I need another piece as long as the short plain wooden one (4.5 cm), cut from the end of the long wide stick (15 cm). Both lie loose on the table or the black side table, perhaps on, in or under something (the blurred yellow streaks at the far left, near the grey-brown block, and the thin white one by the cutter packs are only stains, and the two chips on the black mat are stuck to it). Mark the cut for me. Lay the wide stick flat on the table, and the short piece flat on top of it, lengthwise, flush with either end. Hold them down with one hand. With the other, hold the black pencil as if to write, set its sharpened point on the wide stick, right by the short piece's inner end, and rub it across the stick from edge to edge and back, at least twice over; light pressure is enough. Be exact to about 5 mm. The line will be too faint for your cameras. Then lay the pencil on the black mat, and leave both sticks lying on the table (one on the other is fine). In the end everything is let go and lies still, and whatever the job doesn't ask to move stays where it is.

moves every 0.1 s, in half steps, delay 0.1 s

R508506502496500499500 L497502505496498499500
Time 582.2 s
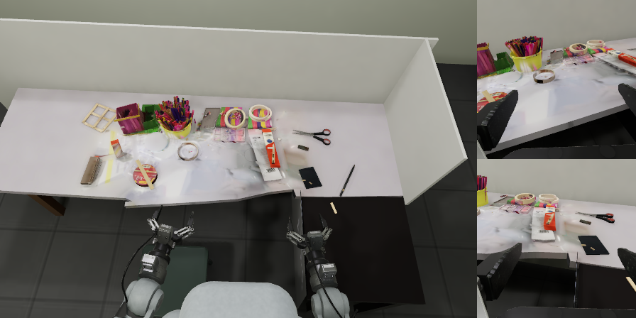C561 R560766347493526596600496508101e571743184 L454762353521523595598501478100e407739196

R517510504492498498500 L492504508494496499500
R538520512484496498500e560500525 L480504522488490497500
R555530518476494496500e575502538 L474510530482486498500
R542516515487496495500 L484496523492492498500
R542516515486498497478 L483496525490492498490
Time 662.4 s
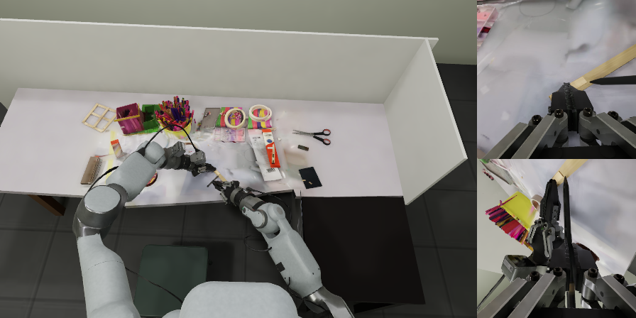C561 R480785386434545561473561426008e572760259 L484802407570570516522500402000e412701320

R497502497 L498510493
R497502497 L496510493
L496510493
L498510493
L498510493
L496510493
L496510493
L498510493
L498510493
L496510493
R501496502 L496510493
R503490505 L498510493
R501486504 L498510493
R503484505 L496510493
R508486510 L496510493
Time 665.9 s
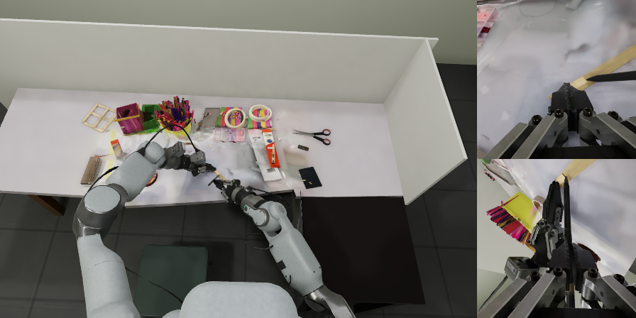C561 R481785387434544560473561425008e572760260 L484802407570570516522500402000e412701320

R505502503 L498510493
L498510493
L496510493
L496510493
L498510493
L498510493
L496510493
L496510493
R502502500 L498510493
R501502502 L498510493
R502502500 L496510493
R502502500 L496510493
R497502495 L498510493
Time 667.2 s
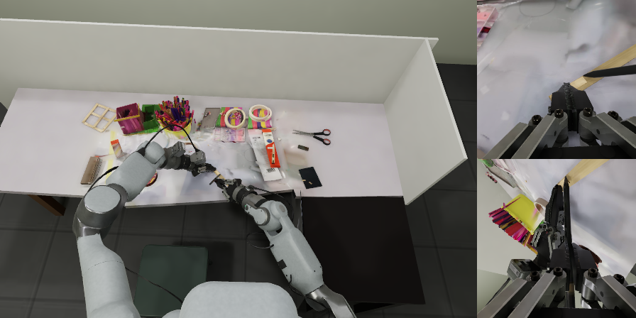C561 R482785388434544561473561426008e572760260 L484802407570570516522500402000e412701320

R494502492 L498510493
R490502489 L496510493
R485502486 L496510493
R483500485 L498510493
R482500483 L498510493
R483500485 L496510493
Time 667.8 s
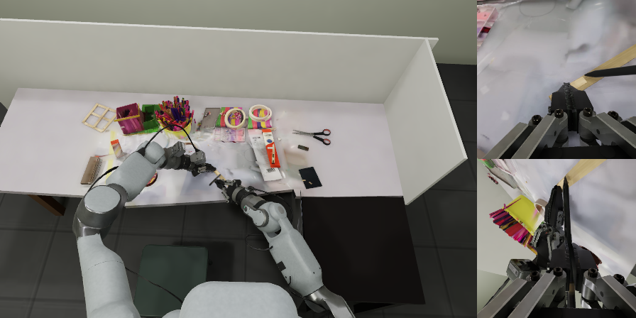C561 R482785387435545562472561426008e572760259 L484802407570570516522500402000e412701320

R485500488 L496510493
R486500490 L498510493
R486500490 L498510493
R486500490 L496510493
R490498491 L496510493
R493498496 L498510493
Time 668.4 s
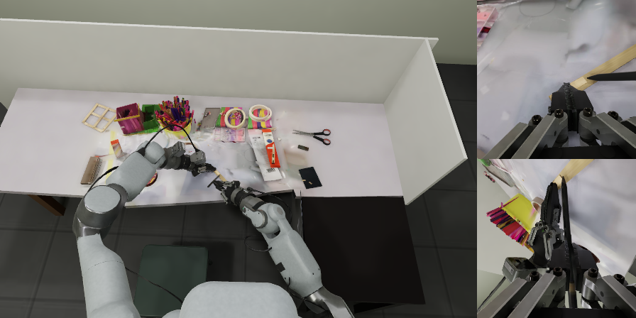C561 R481786386435545561472561426008e572760259 L484802407570570516522500402000e412701320

R496498499 L498510493
L496510493
L496510493
L498510493
L498510493
L496510493
R498498500 L496510493
R497498497 L498510493
L498510493
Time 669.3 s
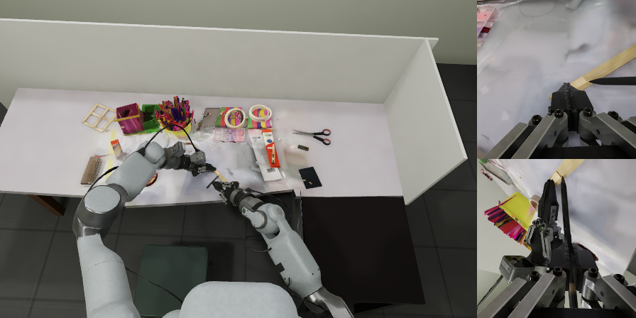C561 R480786385434545561473561425008e572760259 L484802407570570516522500402000e412701320

L496510493
R502498500 L496510493
R504498501 L498510493
R507500504 L498510493
R511500507 L496510493
R514500512 L496510493
R517500515 L498510493
R517500515 L498510493
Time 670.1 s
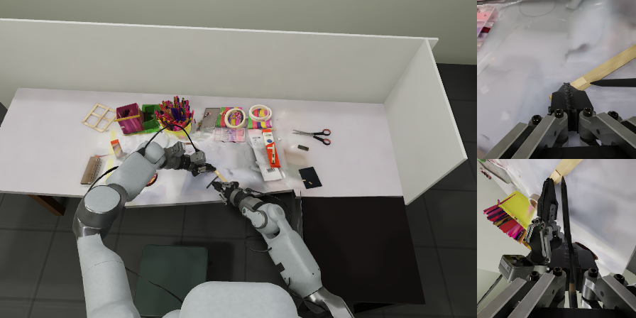C561 R480786385434545560473561425008e572760259 L484802407570570516522500402000e412701320

R515502512 L496510493
R512500509 L496510493
R511500507 L498510493
R511500507 L498510493
R511500507 L496510493
R511502507 L496510493
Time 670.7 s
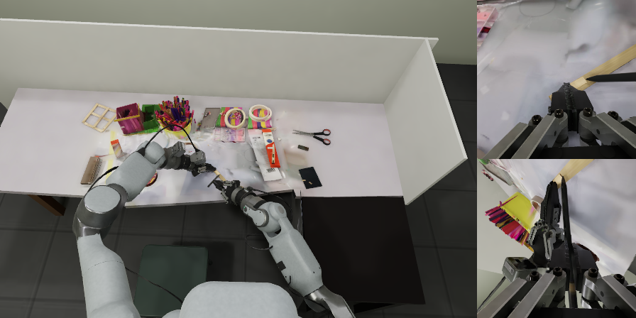C561 R481786387434545560473561425008e572760260 L484802407570570516522500402000e412701320

R507502504 L498510493
R503500503 L498510493
L496510493
L496510493
L498510493
L498510493
L496510493
L496510493
R503494503 L498510493
R505486505 L498510493
R512464503 L496510493
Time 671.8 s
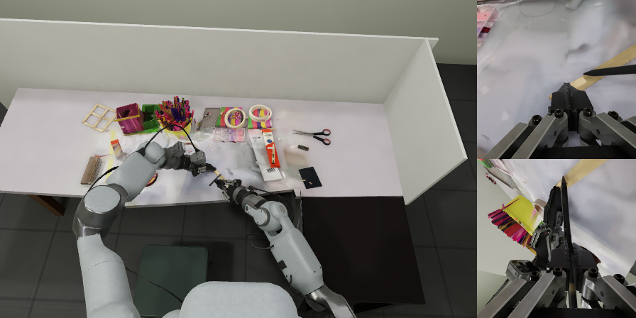C561 R483786388435545561473561425008e573759260 L484802407570570516522500402000e412701320

R517440498 L496510493
R529446501506492491493 L497506495
R536464503509486482493 L499502498
R538480505510482476493e533482525 L500500502
R532488502511480472493e529480526 L501496504
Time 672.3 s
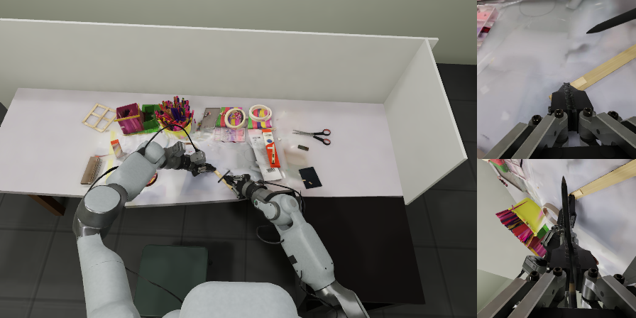C561 R492779388436551558483564425008e580756264 L484802407570570516522500402000e412700320

R534492504512480470493 L501484504
R534494503512480470493 L500474506
R532496502510480469493 L498450501502502500514
R533498500510478469493 L492432498502502499507
R526494502509480473493 L481428487503500497519
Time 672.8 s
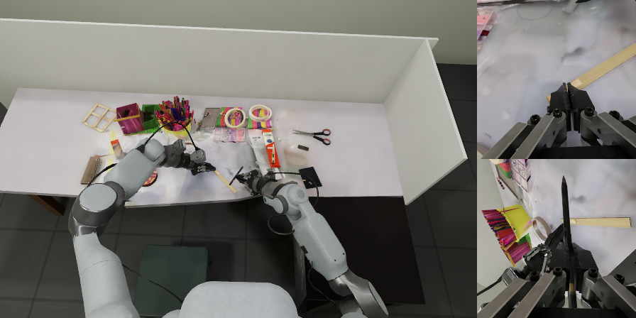C561 R503780389443564552515571431008e589750270 L483798405569571514521499402004e409697320

R525498500508484477493 L470436472502500499515
R517498498507486481493 L469446467502500499511
R525500498506484475493 L473444468502500499517
R529498501509480471493 L470444465500502498515
R532498502510478469493 L479454478502502499514e456482468
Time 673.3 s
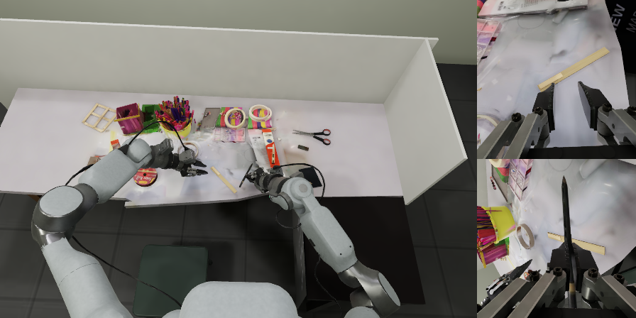C561 R512781390453573550541568439008e596743275 L474785397569571514521499402028e395686313

R533502500508478469493 L488466489502500499507e471494476
R535502501510480469493e513482514 L503476497
R539502502510480469493e512484509 L503486503
R542504498508480469493 L502488507
R547504502508482469493 L502488507
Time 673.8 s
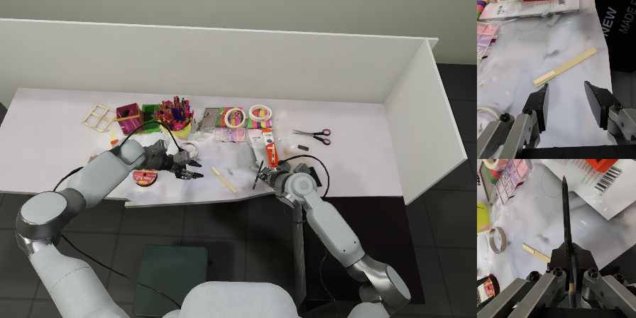C561 R525783391467581549568556453008e601737279 L472781394569571514521499402038e389684309

R553508501506484468493 L502488507
R557510502506484468493 L501492504
R533504500504490483493 L499496504
R533506500504492484493
R549512502503490478493
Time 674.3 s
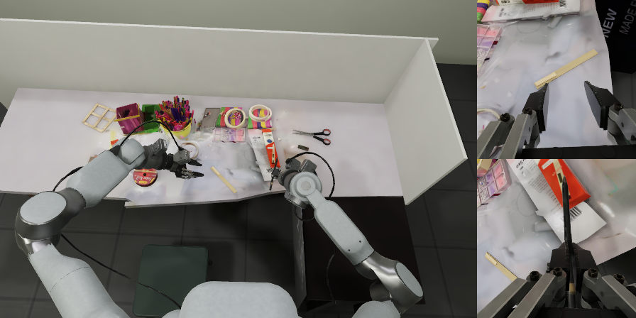C561 R540785392482584551585539464008e607732279 L472780395569571515521500402038e389684309

R543510501503492480493
R543510503502492482493
R551512501503490480493
R559512503503494480493
R555514502503494480493
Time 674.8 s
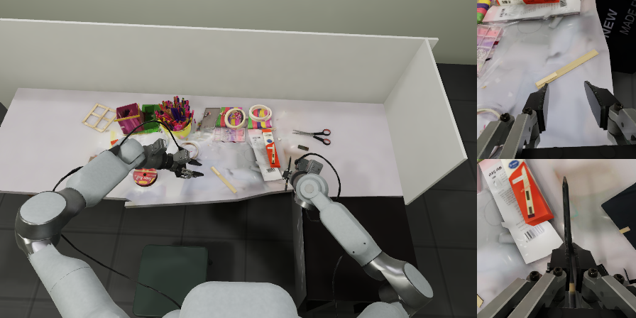C561 R555788394496585553593523470008e611728278 L472780395569570515521500402038e389684309

R555516502503494480493
R555516502502496482493e523472498
R533512500501496488493e518472502
R527508501501496490493
R524508502501496490493
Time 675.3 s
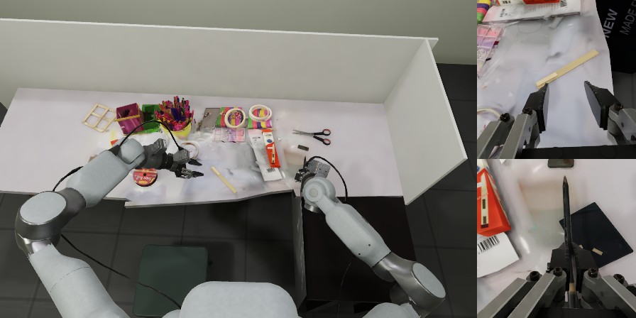C561 R569791395507583555596510473008e616723276 L472780395569570515521500402038e389684309

R525508500500496492493
R517508498500496494493
R513506499500496494493
R507506498e509480506
R500502498500498498493e511478507
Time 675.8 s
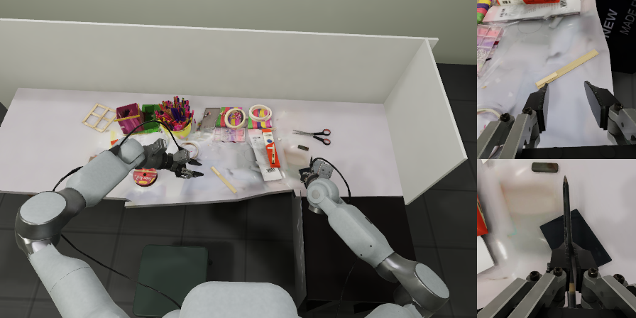C561 R576793395512582556597503474008e617721276 L472780395569570515521500402038e389684309

R504502499501498496493
R500504498499496496493
R504504499
R504504499501498496493
hold
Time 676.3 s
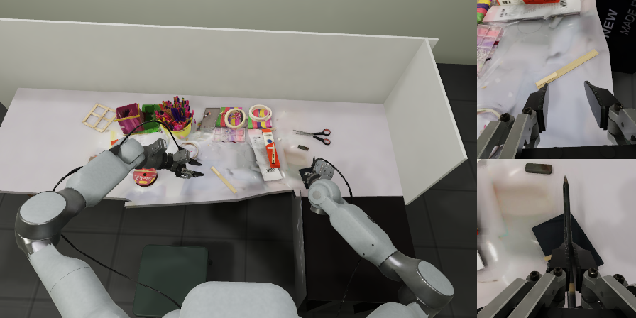C561 R579793396515581557597500475008e619718276 L472780395569570515521500402038e389684309

R493504496e503492505
R491502496e503492505
R490500498
R490502498
R488502497
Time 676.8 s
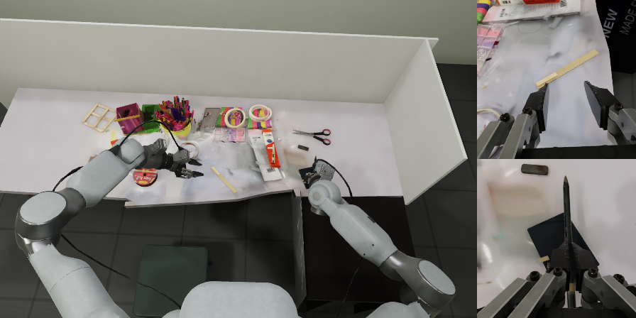C561 R580794396516580557597499475008e619717277 L472780395569570515521500402038e389684309

R490500498
R492500498
hold
hold
hold
hold
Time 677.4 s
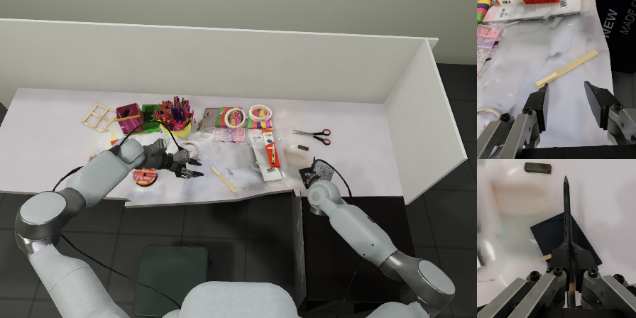C561 R579794395515581557597499475008e619718277 L472780395569570515521500402038e389684309

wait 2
R500510500
R498518501
R496534501
R496546501
R499540498
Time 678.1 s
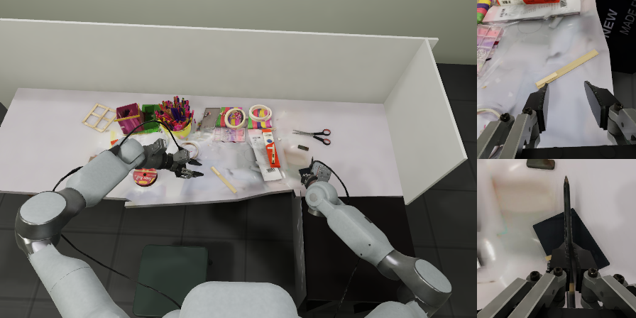C561 R577798396515580558597500476008e618719277 L472780395569570515521500402038e389684309

R505528497
R506514500
R504508499
R502504500500500500519
R502502500500500502519
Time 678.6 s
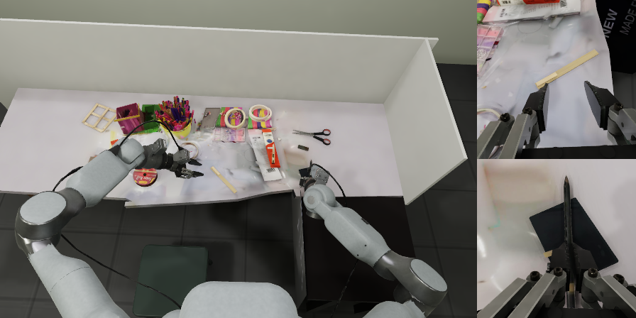C561 R578802396515581557597499476009e617721278 L472780395569570515521500402038e389684309

R502502499500500500515
R502502499500500500505
hold
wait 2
R500490498
R500480498
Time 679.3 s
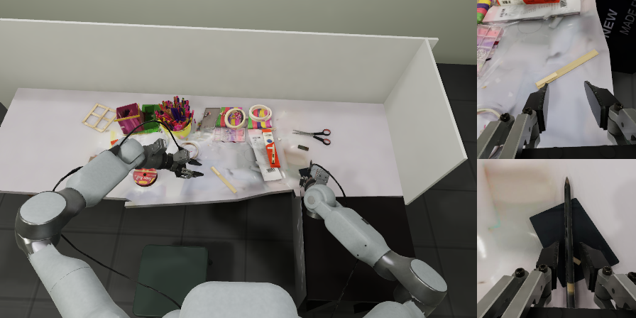C561 R578802396514581557597500476026e617720277 L472780395569570515521500402038e389684309

R499452496
R495428495
R490416489
R486418480
R489440485
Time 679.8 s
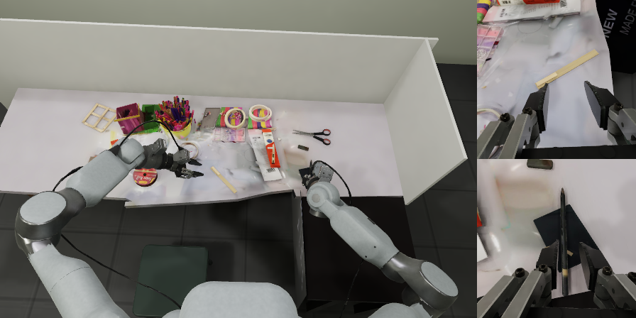C561 R578790392515581556597499475026e620716276 L472780395569570515521500402038e389684309

R491458494
R494478499e505484505
R497486503e502486507
R499494504
R497496503
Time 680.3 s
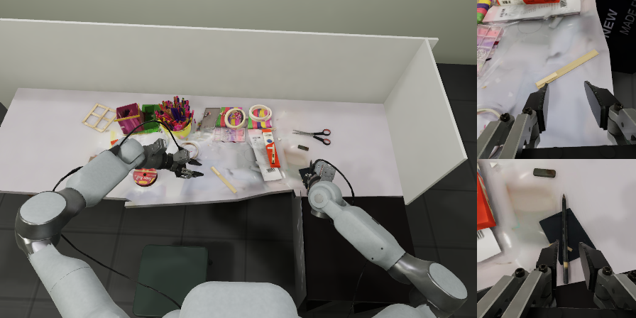C561 R577784390514581557597500476026e623713275 L472780395569570515521500402038e389684309

R499494504
R499494504
R499496504
hold
hold
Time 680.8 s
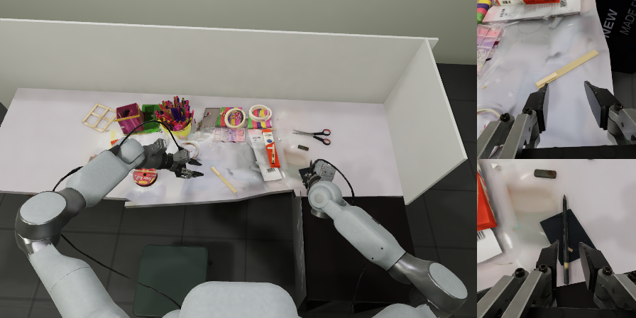C561 R576783390514581557597500476026e623713275 L472780395569570515521500402038e389684309

hold
hold
hold
hold
hold
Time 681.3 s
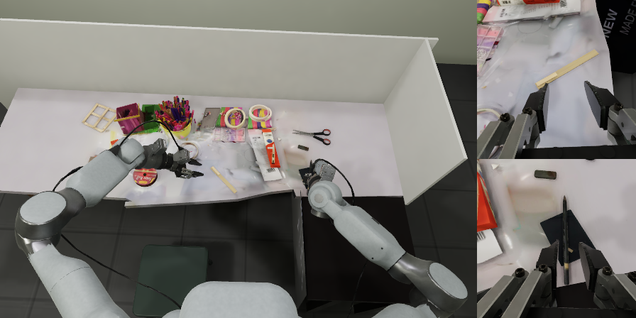C561 R576783390514581557597500476026e623713275 L472780395569570515521500402038e389684309

hold
hold
hold
hold
hold
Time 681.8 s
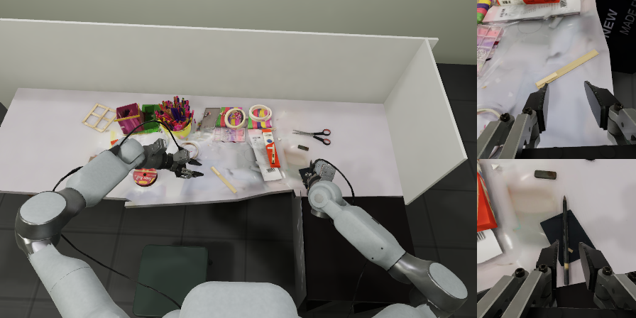C561 R576783390514581557597500476026e623713275 L472780395569570515521500402038e389684309

done
